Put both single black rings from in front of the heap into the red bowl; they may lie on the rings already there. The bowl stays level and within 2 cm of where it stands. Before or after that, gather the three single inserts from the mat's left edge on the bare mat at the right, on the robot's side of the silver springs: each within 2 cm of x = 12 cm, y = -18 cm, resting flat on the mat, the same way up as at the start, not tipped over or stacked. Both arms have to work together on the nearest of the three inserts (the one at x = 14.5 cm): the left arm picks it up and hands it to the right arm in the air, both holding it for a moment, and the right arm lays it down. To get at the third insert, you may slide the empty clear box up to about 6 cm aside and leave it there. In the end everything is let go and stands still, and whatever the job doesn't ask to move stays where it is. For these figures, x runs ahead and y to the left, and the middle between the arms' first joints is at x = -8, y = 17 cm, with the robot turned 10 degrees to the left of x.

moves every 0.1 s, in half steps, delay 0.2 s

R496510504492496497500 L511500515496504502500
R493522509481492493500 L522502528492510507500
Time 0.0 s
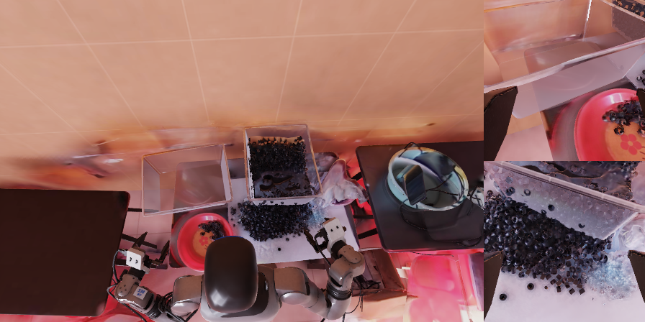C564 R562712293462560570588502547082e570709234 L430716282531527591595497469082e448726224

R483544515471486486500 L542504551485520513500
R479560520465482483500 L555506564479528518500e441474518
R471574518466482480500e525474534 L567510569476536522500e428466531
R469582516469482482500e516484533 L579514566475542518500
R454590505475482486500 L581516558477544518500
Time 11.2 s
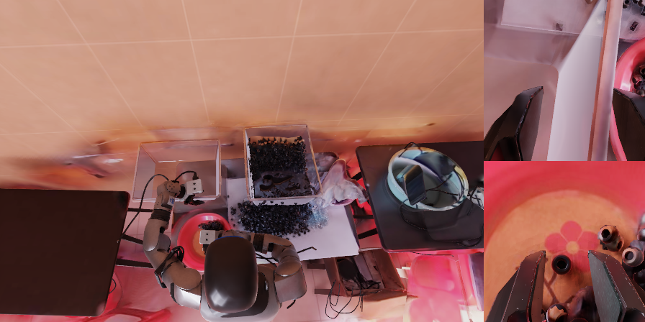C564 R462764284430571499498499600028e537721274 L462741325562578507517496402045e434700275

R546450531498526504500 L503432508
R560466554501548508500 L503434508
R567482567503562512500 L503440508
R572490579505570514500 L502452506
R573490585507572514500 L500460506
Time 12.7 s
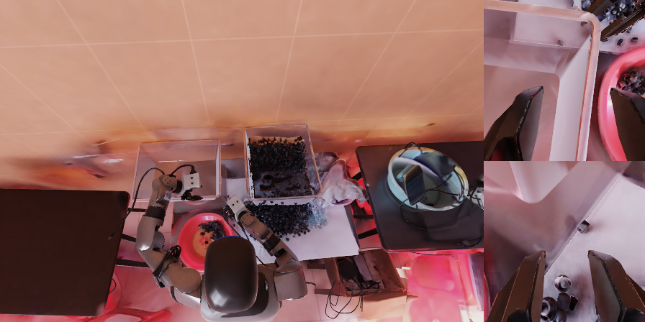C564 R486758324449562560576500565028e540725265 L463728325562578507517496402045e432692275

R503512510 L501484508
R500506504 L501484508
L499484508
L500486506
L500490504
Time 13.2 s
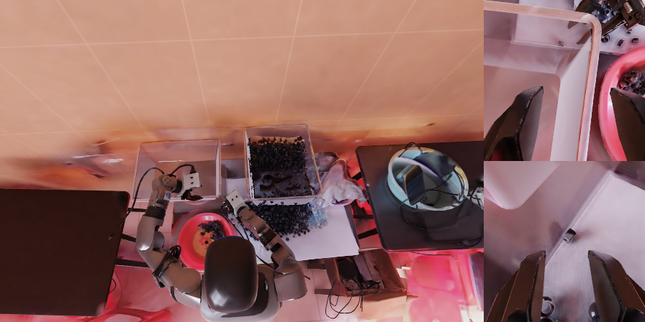C564 R486761328452563561578500562028e537724268 L463727325562578507517496402045e432692275

L500492504
L500492504
L500492504
L500492504
L500492504
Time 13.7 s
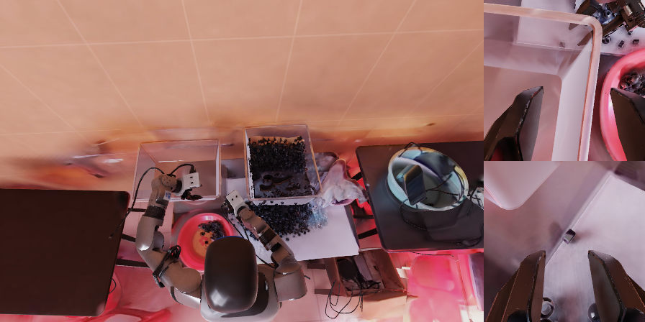C564 R486761328452563561578499562028e537724268 L463727325562578508517497402045e432692275

L500494504
L498498502
hold
hold
hold
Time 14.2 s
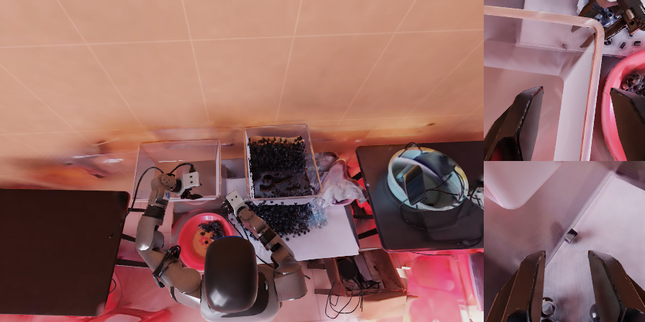C564 R486761328452563561578499563028e537724268 L463726326562578509517498402045e432692276

R495506512
R490514525
R488528529
R490534525
R495532516
R499526508
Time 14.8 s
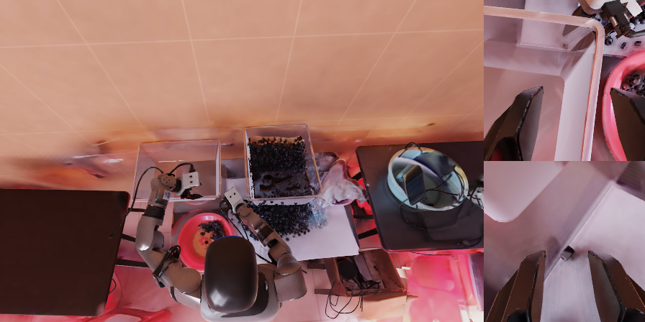C564 R484762332452563561578499563028e535723271 L463726326562578509517498402045e432692276

R500516502498502500492
R498506500498500500492
R500504498498500500485
R500504496498500500487
R500504496498500498490
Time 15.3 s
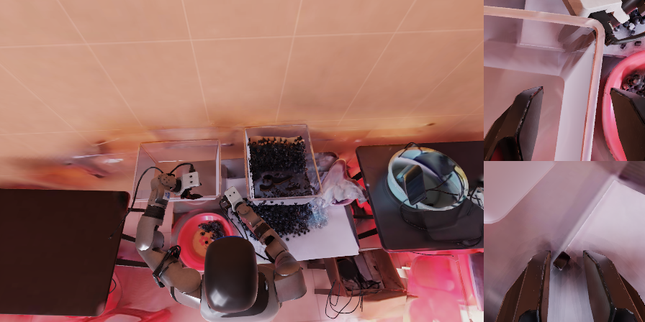C564 R484766334452563561578499563018e532722273 L463726326562578509517498402045e432692276

R500504496498500498492
R500504496498500500495
R500504496498500500495
R501490488
R502474478
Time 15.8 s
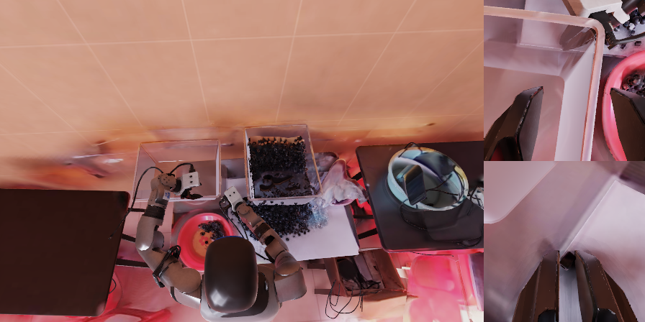C564 R484766334452563561578499563010e532722273 L463726326562578509517498402045e432692276

R503464460498498500491 Le498488500
R506464447498496502491 Le498486500
R507466431500492504491
R506466421502488506491
R516464415504490506491
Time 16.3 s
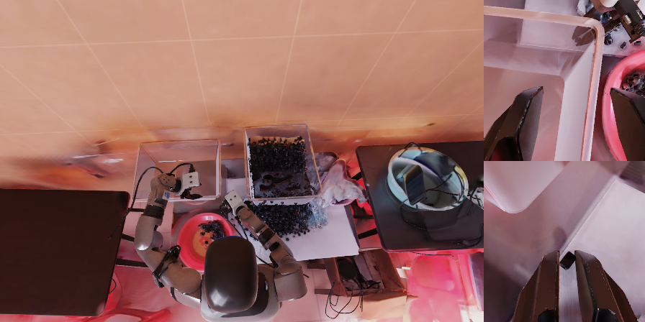C564 R485760327451563561577499564010e537724267 L463726326562578509517498402045e431690275

R522462412504492506491 L500496502
R557462432502506506491
R591462451498520504491
R618464467498530504491e549484410
R630464470498534502491e545474406
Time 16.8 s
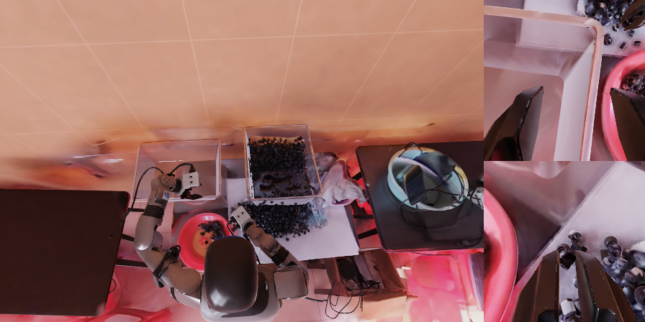C564 R497753310450560562577498563010e550725251 L463726326563578509517497402045e431690275

R638472472500536500491 L505500486502496500500
R642476473500536498491 L510502471504492498500
R638482472500534502491 L521506456506490498500
R642484473502536502491 L531506454508490497500
R644492473502536502491 L538508449508488497500
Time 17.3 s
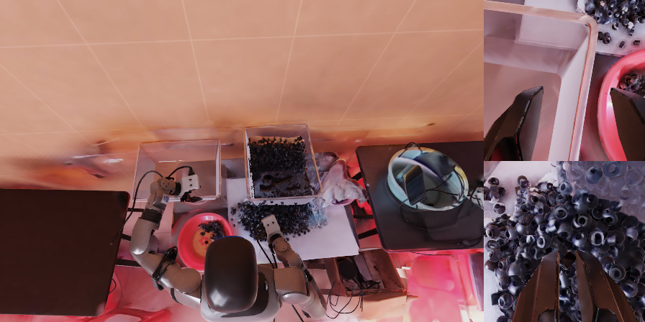C564 R524749303467562571590499543010e559718232 L463726323562578513521499402045e428690271

R648500473502538500491 L544510447506488498500
R652510471500538498492 L556520444504488500500
R654518468498538498492 L562528441502488502500
R650524465496538500491 L570544445497492508500
R648530461496538500492 L573554450493494515500
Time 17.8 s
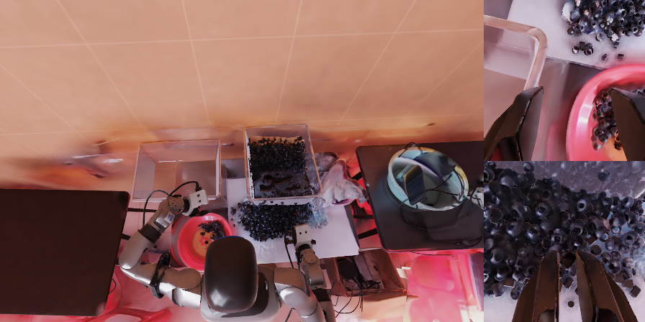C564 R557749297488561578599499516010e561708219 L473730310560577523532504405045e425691265

R633532460494534500492e492506499 L571568459486504527492
R619534461494532498492e494512506 L563574463481510538492
R594538467494522496491 L546576473480520550484
R574544470494516496492 L528576478478524558484
R552538474496510496492 L511568485482522557487
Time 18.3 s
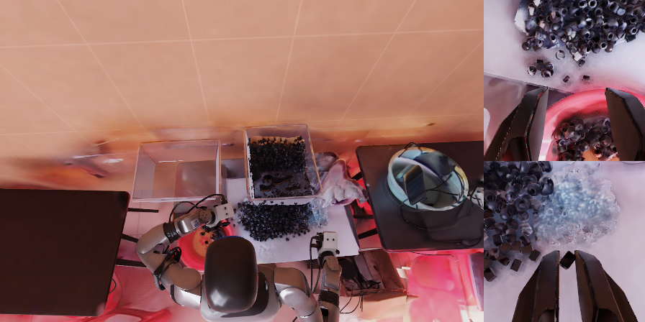C564 R580754293502561579600502496010e560709219 L490741303549586515526502404035e433698274

R538528475496506496492 L499562492486518553494
R526518476494504496492 L492562499489508547500
R518510479494504498492 L494564504493502541500
R515504481496504498492 L492554507496498530500
R515502483496504498492 L493538509500498522500
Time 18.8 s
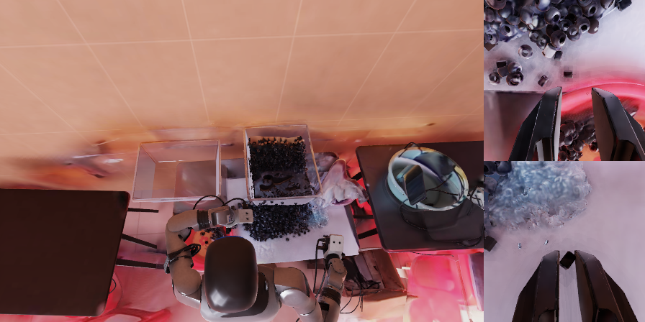C564 R586760291505562579600501493010e560712222 L495755299512599498511497401019e453698287

R517504483496506498492 L495520508503500512500
R517504483496506498492 L500508504502502506500e510492505
R517504483496506498492 Le504490504
R515504481496504498492 L502502496
R515504481496504498492 L502504496
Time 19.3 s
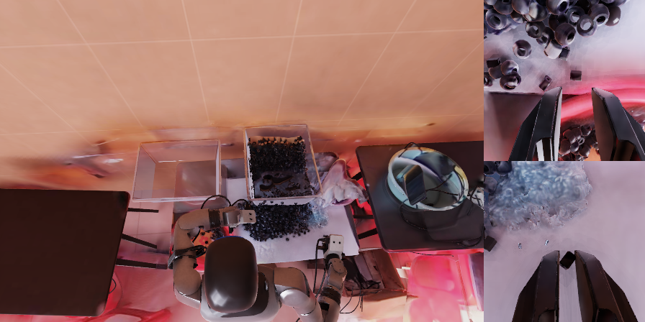C564 R586760292505561579600501493010e560712222 L493759301502600499512498401019e459699289

R515504481496504498492 L504504498
R515504481494506498492 L502502500
R515504481494506498492 L502502500
R515504481494506498492 L504502500
R515504481496504498491
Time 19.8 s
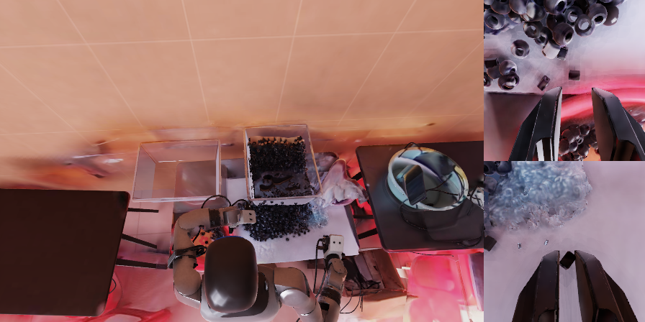C564 R586760292505561579600501493010e560712222 L493759301502600498512498401019e459698289

R515504481496504498491
R517504481496504498491
R517504481494506498491
R515504483494506498491
R509502489496506498491
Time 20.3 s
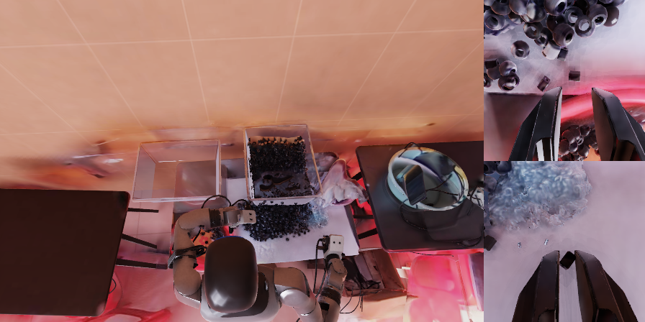C564 R586760291505561579600501493010e560712222 L493760301502600498512498401019e459698289

R504500496496504496491
R506500494496504498491
R509502487494504498491
R513504483494504498491
R513502483496504498491
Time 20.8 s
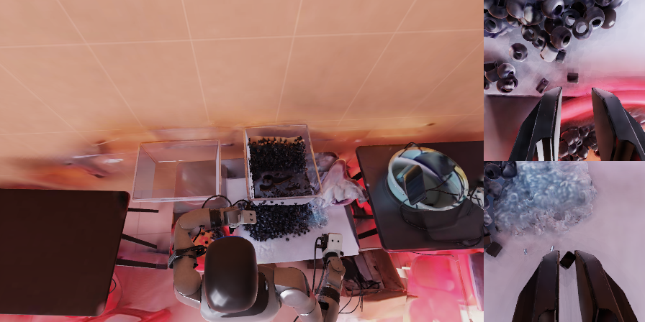C564 R585760293505561579600501493010e560712222 L494760300502600498511498401019e460698289

R515504483496504498491
R515504483496504498491
R515504483496504498491
R515502483496504498491
R515502483496504498492
R515502483496506498492
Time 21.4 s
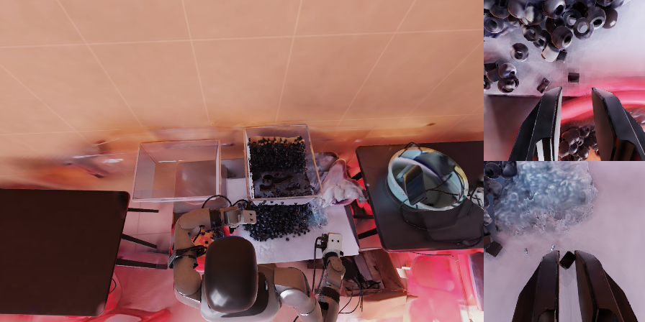C564 R585760293505561579600501493010e560712222 L494760301502600498511498401019e460698289

R515502483496506496491
R515502483496504496491
R515504483494504498491
R509504487494504498491
R506502494494504498491
R506500496496504498491
R509502489496504498492
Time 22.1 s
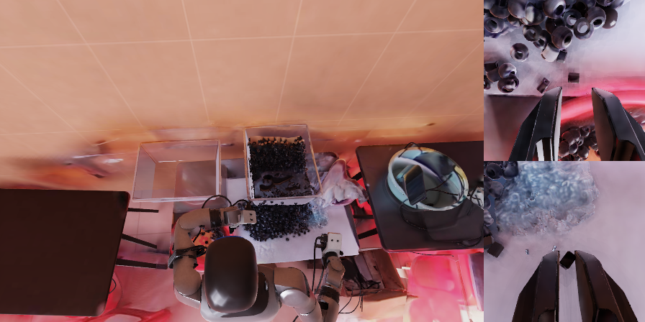C564 R584760293505561579600501493010e560712222 L494760301502600498511498401019e460698289

R513502485496504498491
R513502485496504498492
R515502485496504498491
R515504485496504498492
R515504483496504498492
R515504483496506498491
R515502483496506498491
R515502483496504498491
R513504483494504498491
R515504483494504498492
R515504483494504498491
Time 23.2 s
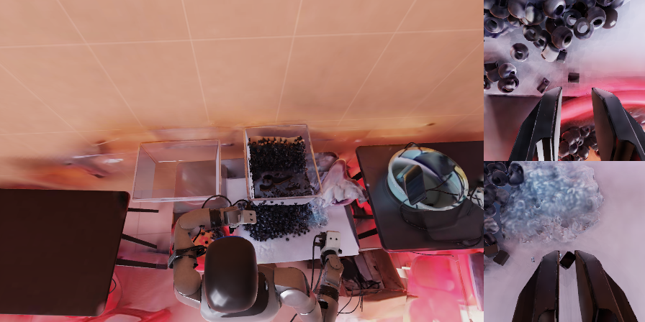C564 R583760295505561579600501493010e560713223 L494760301502600498511498401019e460698289

R515502483496504498491
R515502483496504498491
R522508476496504498491 L500514500
R530516468496506498491 L502528500
R537520461496506496492 L500536502
R539520461496506496491 L500536504
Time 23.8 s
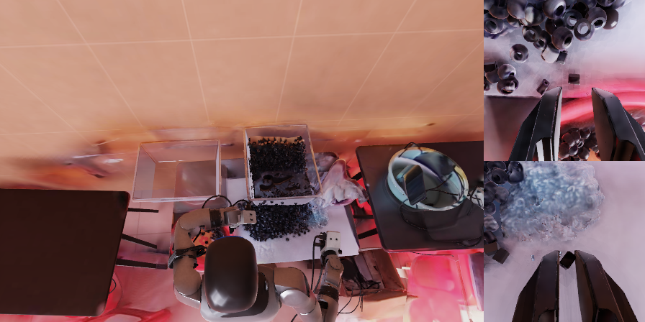C564 R584760294504561579600502493010e560713223 L494761301502600498511498401019e460699289

R534516467496504496492 L500528502
R530512470496504498491 L498522502
R524506476496504498492 L498516500
R520502478496506496492 L498514500
R519500483496506496492 L498512498
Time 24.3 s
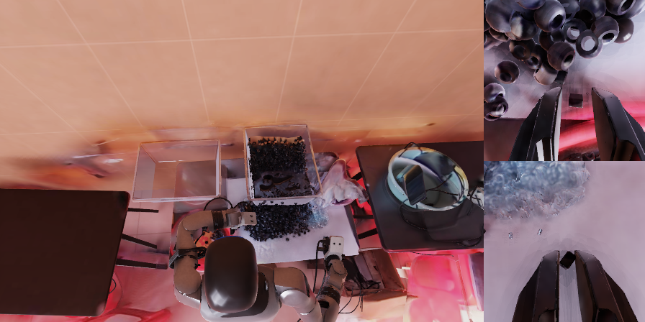C564 R587764290504562579600502493010e560713223 L494767301503600498511498401019e461702288

R517500483496504496492 L498512498
R517502481496504496492 L498512498
R517502481496504498492 L498512498
R519502481496506498492 L498512498
R519502481496506498492 L498512498
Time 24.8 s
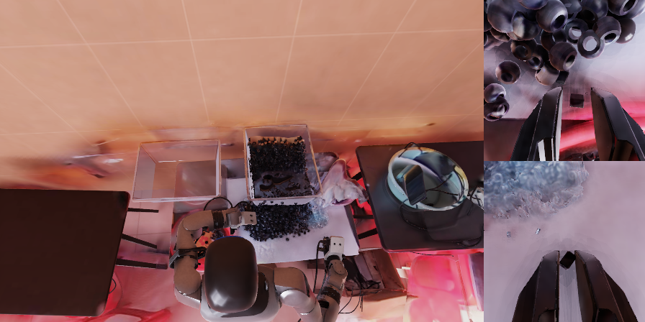C564 R587764290505561579600501493010e560713223 L494767301502600498511497401018e461702288

R519502481496506498492 L498512498
R517502481496506498492 L498512496
R517502481496506498492 L498512496
R517500483496506496492 L498512496
R517500483496506498492 L498512496
R517502481496504498491 L498512496
R516504479494506498492 L498512496
R517502481496506498492 L498512496
